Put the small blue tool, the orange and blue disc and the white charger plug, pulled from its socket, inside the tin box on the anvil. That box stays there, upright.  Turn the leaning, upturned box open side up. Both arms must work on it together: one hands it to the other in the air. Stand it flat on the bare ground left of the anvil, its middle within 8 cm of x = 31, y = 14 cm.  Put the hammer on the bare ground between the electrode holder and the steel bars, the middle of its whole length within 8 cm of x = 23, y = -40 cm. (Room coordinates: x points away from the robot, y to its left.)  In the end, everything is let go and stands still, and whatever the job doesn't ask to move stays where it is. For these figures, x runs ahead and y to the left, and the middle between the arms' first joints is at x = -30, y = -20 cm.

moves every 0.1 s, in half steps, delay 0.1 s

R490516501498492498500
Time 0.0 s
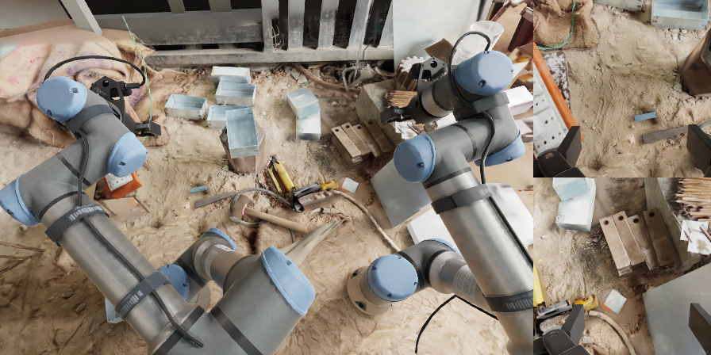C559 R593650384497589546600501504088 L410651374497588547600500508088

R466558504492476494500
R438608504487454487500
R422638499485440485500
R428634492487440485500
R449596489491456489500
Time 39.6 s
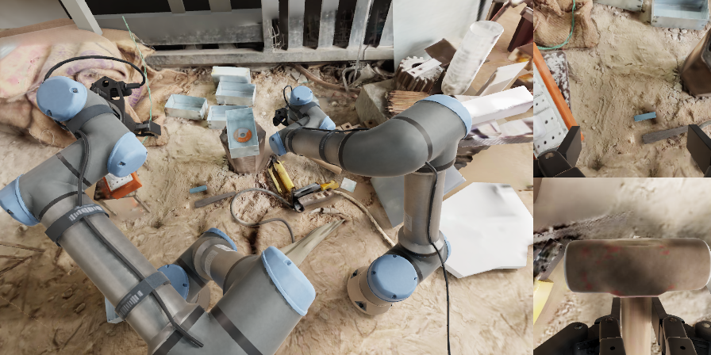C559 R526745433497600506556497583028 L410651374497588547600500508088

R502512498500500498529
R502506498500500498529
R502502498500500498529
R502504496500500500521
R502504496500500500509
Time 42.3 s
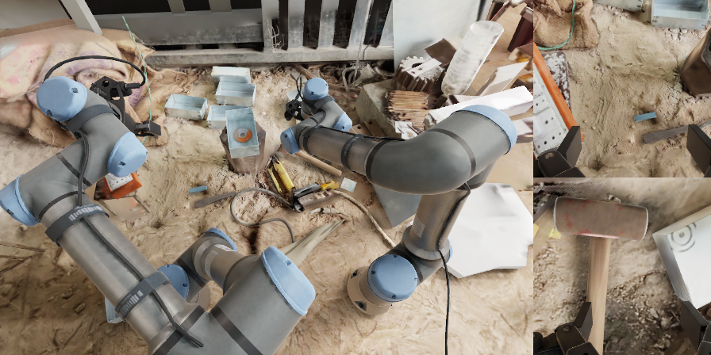C559 R540726433502598518545483588076 L410652374496589546600501506088

L456526505485522511500
L444534505483530513500
L432542504479536515500
L424548505477540515500
L420554503475544516500
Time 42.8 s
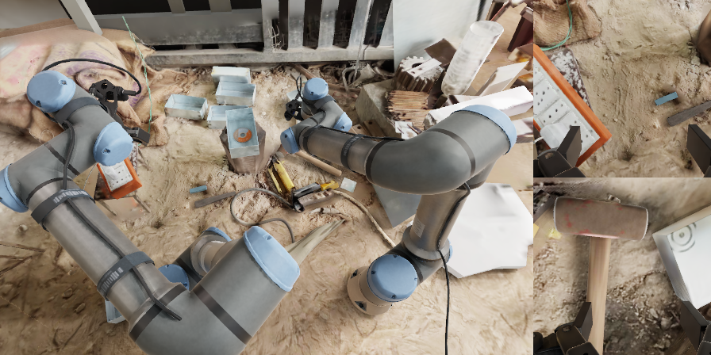C559 R540727433502598518545483588076 L397660375497594534598510482088

L418558501475548514500
L416562499473552512500
L416562497473552508500
L420562495474552506500
L426560491476550505500
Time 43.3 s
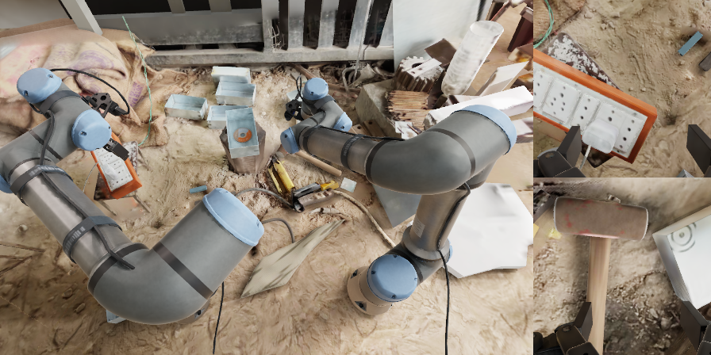C559 R540727433502598518545483588076 L380672375498599517584511447088

L434556492478546503500
L442550490482540501500
L452542493486534499500
L464532494488526499500
L478520497492516500500
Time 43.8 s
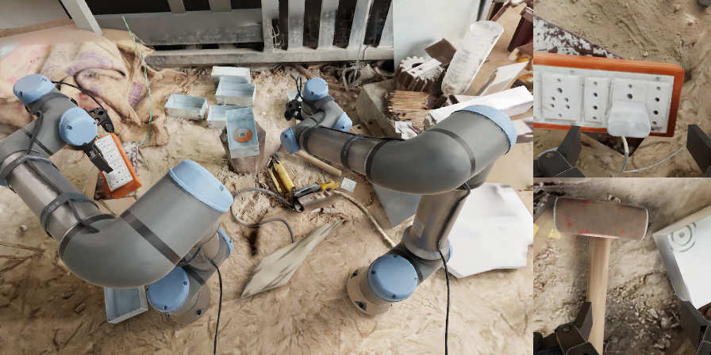C559 R540727433502598518545483588076 L367684373500600502562502422088

L490508499496506500500
hold
hold
hold
hold
L500512500500500500477
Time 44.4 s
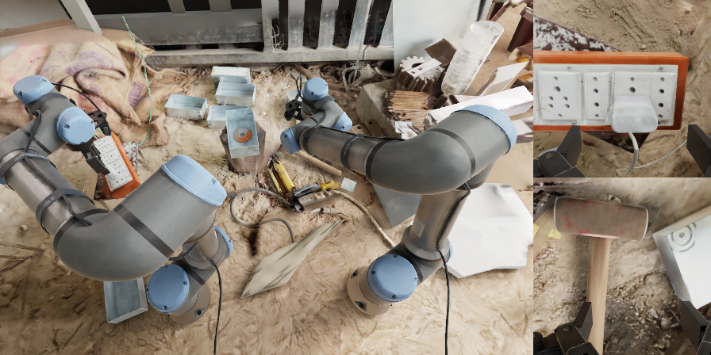C559 R540727433502598518545483588076 L365686372500600500559500419088

L500524498500500500477
L502534498500500500478
L502534498500500500493
L502534498
L502530498
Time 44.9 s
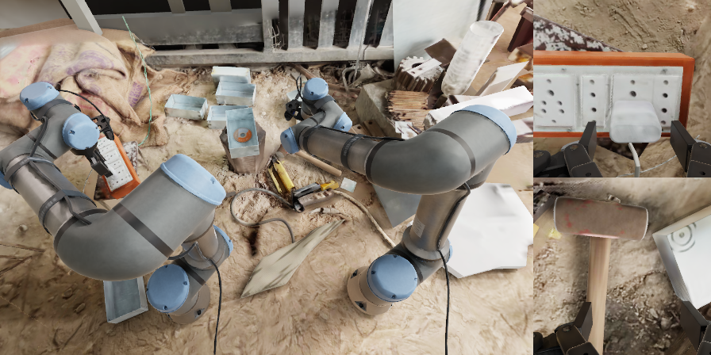C559 R540727433502598518545483588076 L365691372500600500559500419065

L502524498
L502518500
L502512500500500500460
L500506500500500500460
L500502500500500500460
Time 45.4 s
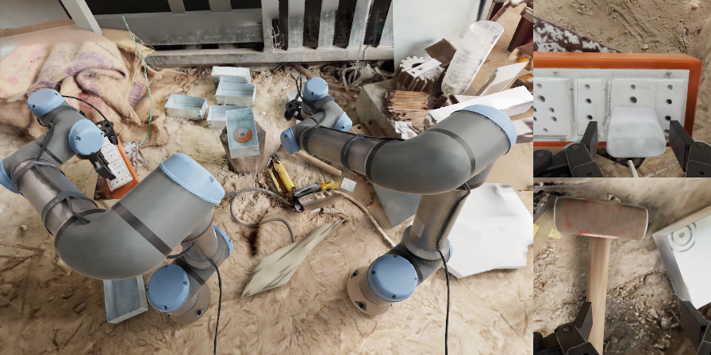C559 R540727433502598518545483588076 L365695372500600500559500419055

L500500500500502500460
L500500500500502500460
L500500500500500500460
L500502500500500500460
hold
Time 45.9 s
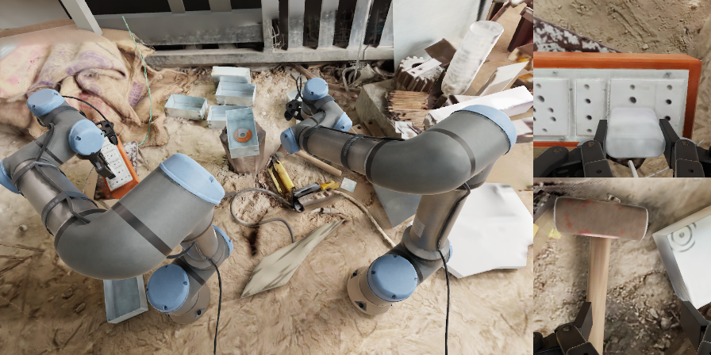C559 R540727433502598518545483588076 L365695372500600500559500419046

hold
hold
hold
L502490500
L502478500
L502468500
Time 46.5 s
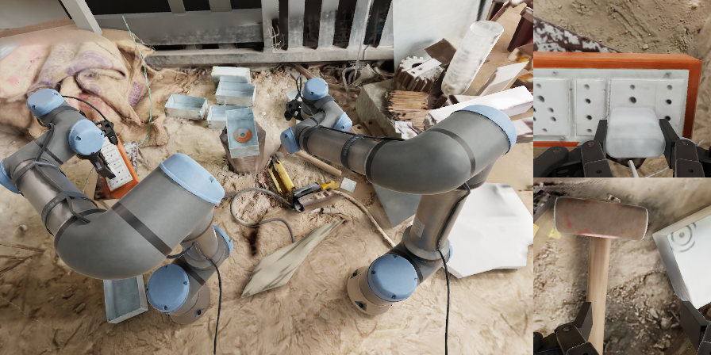C559 R540727433502598518545483588076 L366694372500600500558499419046

L500466500
L500448500
L498432500
L498446502
L500476500
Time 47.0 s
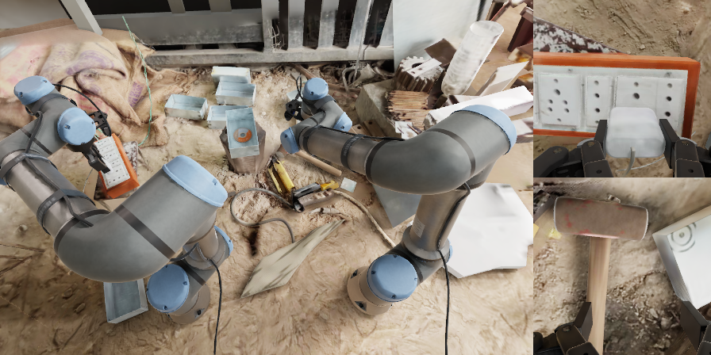C559 R540727433502598518545483588076 L365683372500600500558500419046

hold
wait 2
L505498508500504500490
L518494531500520500490
L540490567500542500490
L568488600500564500490
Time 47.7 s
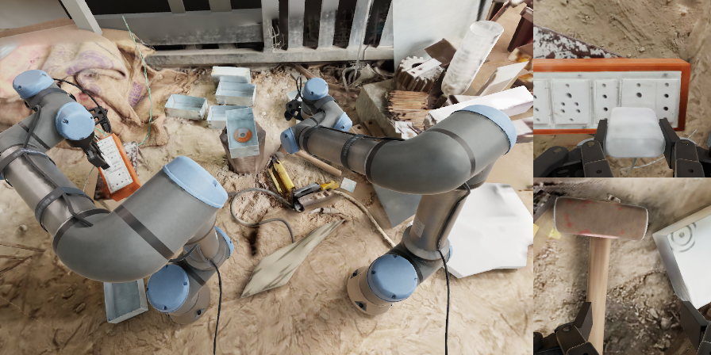C559 R540727433502598518545483588076 L368682377500600500549500413046

L598488626500582500490
L630488642500598500490
L661488652500610500490
L689490650500616500490
L716494641500618500490
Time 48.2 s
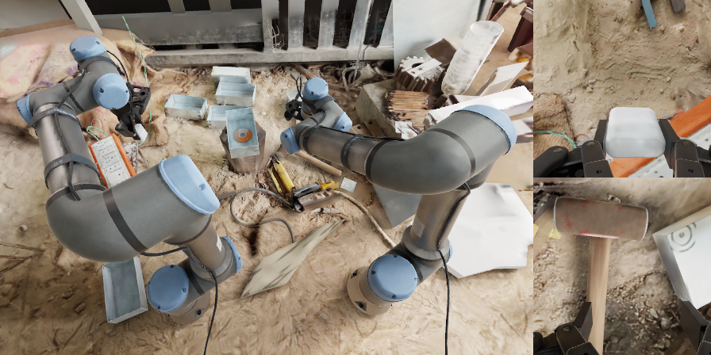C559 R540727433502598518545483588076 L399679409500600500475500403046

L733498623500618500490
L744502601500614500490
L740506577500606500490
L725508552500596500490
L694508532500580500490
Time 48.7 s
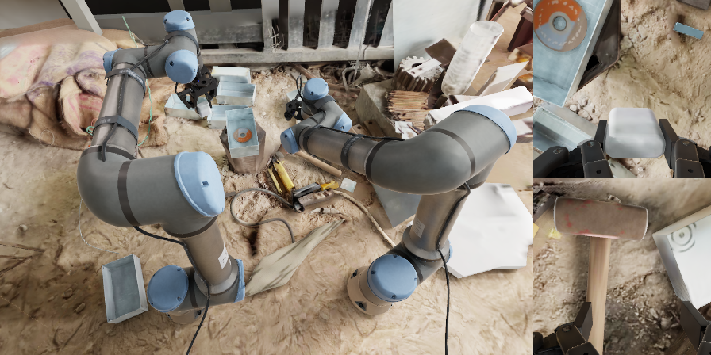C559 R540727433502598518545483588076 L452679430500600500410500457046

L651508515498560500490
L596506508498536500490
L542504503500516500490
L510502501
hold
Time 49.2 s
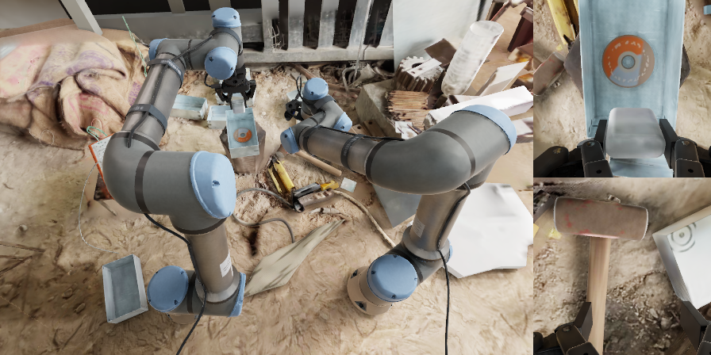C559 R540727433502598518545483588076 L473681432500600500401500484046

hold
hold
L500510500
L500522500
L500532500
L500534500
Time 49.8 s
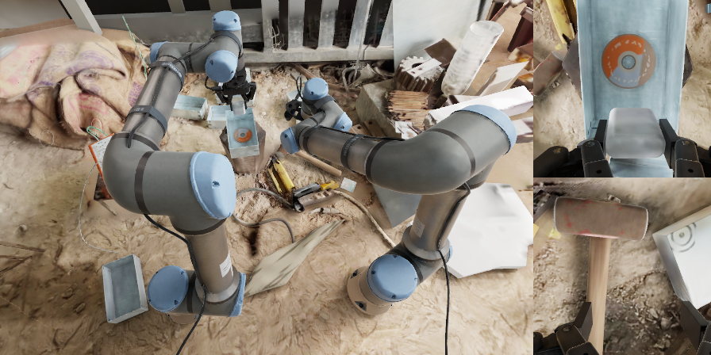C559 R540727433502598518545483588076 L473683432500600500401500484046

L500536500
L500536500
L500534502
L500534502
L500536500
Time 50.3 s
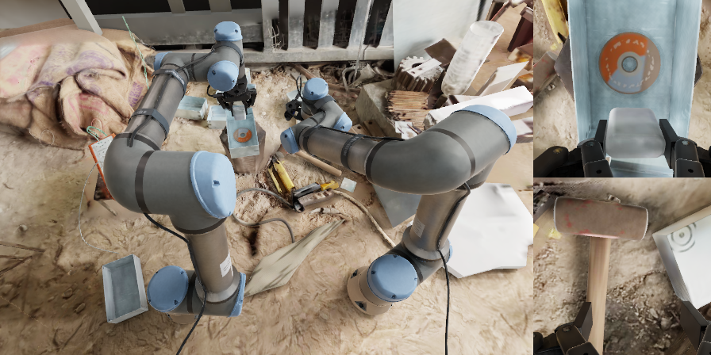C559 R540727433502598518545483588076 L473690433500600500401500484046

L500538500
L500538500
L500532500
L500526500
L500520500
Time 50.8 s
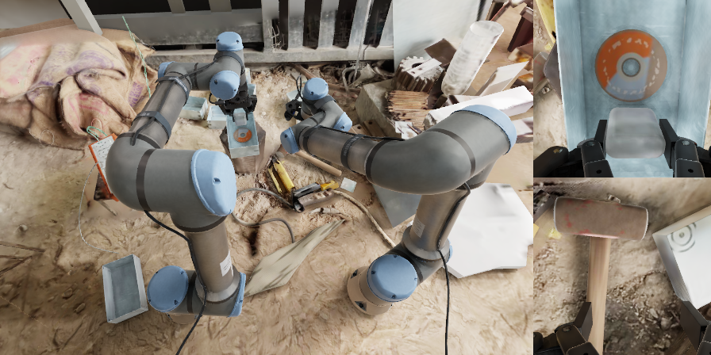C559 R540727433502598518545483588076 L473697432500600500401500484046

L500514500498500500514
L500508500498500500511
L500504500498500500511
L500502502500500500506
hold
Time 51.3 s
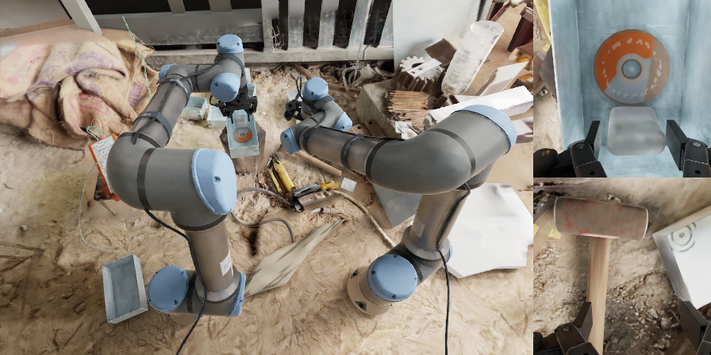C559 R540727433502598518545483588076 L473699432500600500401500484057

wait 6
L500456500
L500412500
L487380487500490500494
L474384474500480500494
L458388459500466500487
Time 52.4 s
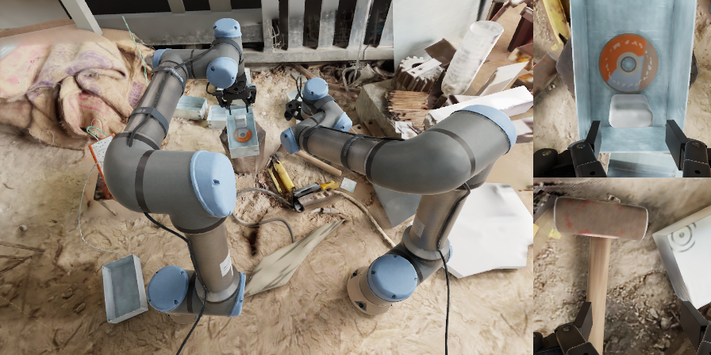C559 R540727433502598518545483588076 L471682431500600499402500479052

L457390455502462500493
L470430468502474500493
L487470487500490500500
L500498500
hold
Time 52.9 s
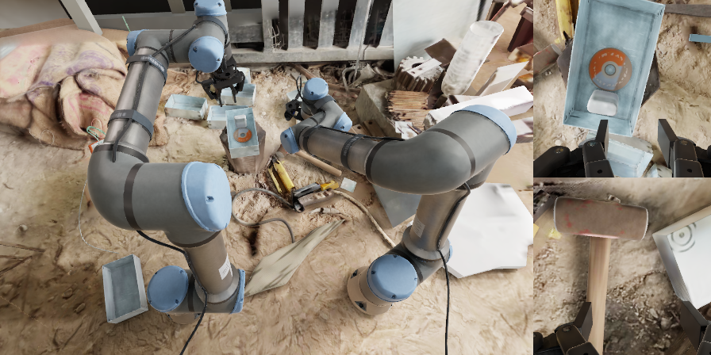C559 R540727433502598518545483588076 L465669425500600500407500463044

hold
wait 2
L496508500500496500500
L482528499500486500500
L460560498500470500500
L438590494502454500500
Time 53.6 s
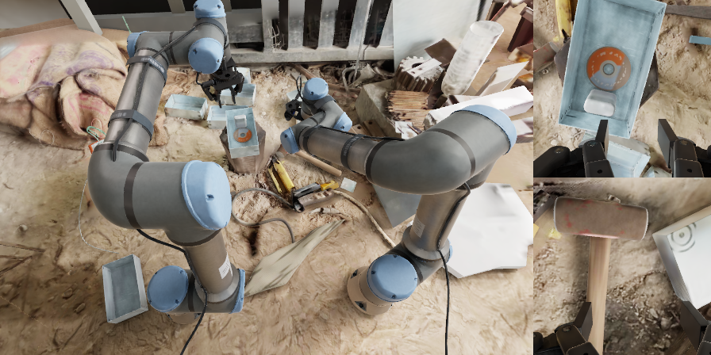C559 R540727433502598518545483588076 L462673425500600499410500456044

L423614485502440500500
L412634473500430500500
L407646456500422500500
L405656440500416500500
L411656420500414500500
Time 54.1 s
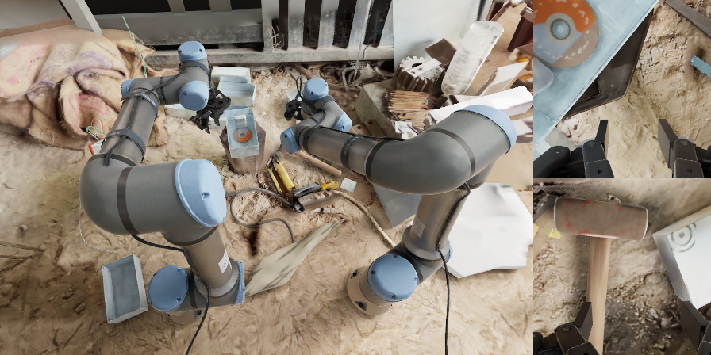C559 R540727433502598518545483588076 L443704418500600500446500416044

L418650407500414500500
L430638398500418500500
L444624394500424500500
L456606399500432500500
L469586410500444500500
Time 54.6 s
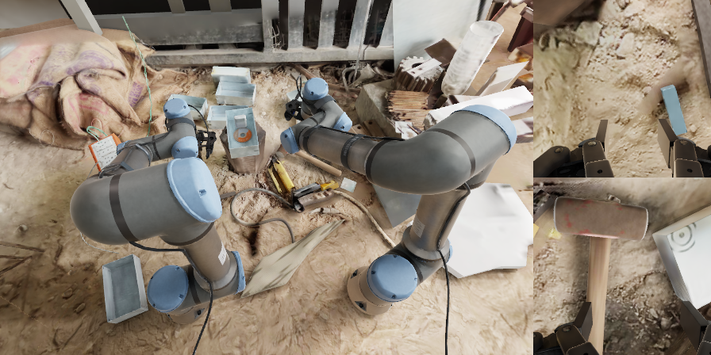C559 R540727433502598518545483588076 L428735396500600500506500400044

L480562429500456500500
L491536453500474500500
L495514480502488500500
L498502496
hold
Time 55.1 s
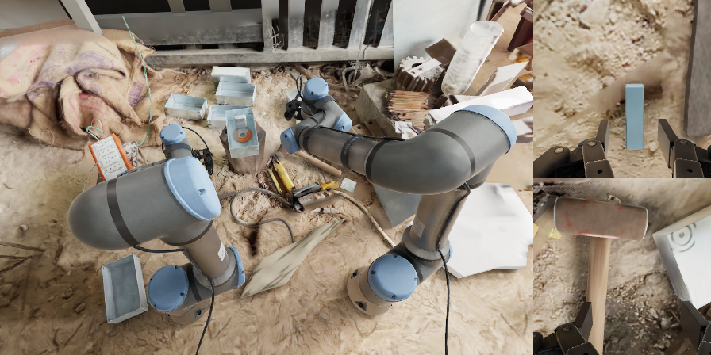C559 R540727433502598518545483588076 L425743386500600500526500403044

hold
hold
L500512498500500500492
L502524496500498500492
L502534494498498500493
L502534494
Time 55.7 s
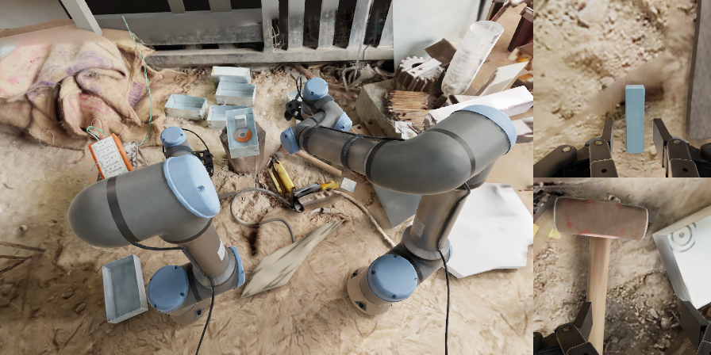C559 R540727433502598518545483588076 L426746386500600500527500404036

L502524496
L500516498
L500510500
L500508498500500500464
L500506498500500500464
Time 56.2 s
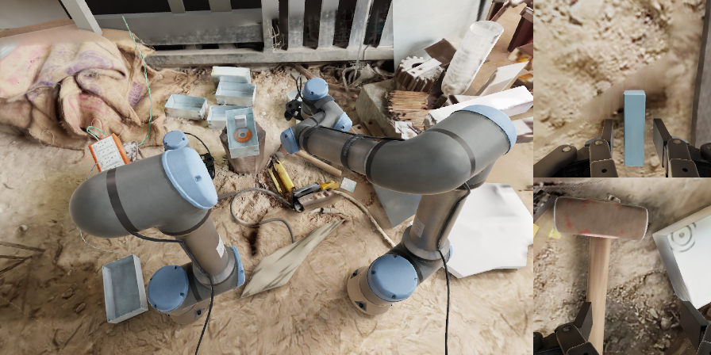C559 R540727433502598518545483588076 L426750386500600500527500404035

L500502498500500500466
L500500500500500500481
L500500500500500500482
L500500500500500500482
L500500500500500500482
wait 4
L500452500
L500402500
